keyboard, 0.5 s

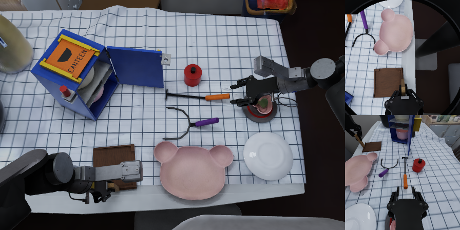R 197 798 389, -77 63 7, 10 0 100, 44. L -171 794 104, 25 97 3, 10 0 -99, 12. Camera 856, 0 93 37, 100 0 0

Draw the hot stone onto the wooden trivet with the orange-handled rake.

R> x1 L> a1 r27 w1 x12
